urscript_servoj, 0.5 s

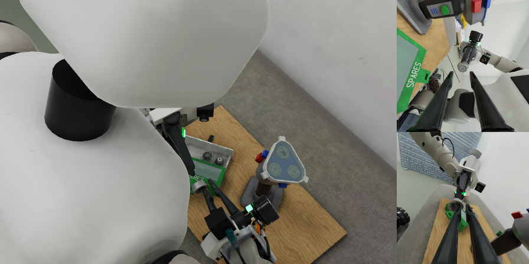R joints -32 -27 68 19 -3 8 -44, 188 16 116, 16 99 3, 92 -16 35, 4. L joints -25 23 -27 26 -106 -28 77, 189 68 116, -15 -98 -16, -11 -14 98, 31. Camera -46 -261 819, 34 44 -83, 79 -61 0
servoj([-0.5562, -0.4754, 1.1825, 0.3297, -0.0440, 0.1413, -0.7642]) # right
rq_move(231) # right
servoj([-0.4332, 0.3929, -0.4763, 0.4579, -1.8493, -0.4943, 1.3408]) # left
rq_move(84) # left

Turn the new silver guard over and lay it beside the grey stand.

servoj([-0.6985, -0.6721, 1.2133, -0.0087, -0.0951, 0.3691, -0.4241]) # right
rq_move(255) # right
rq_move(89) # left
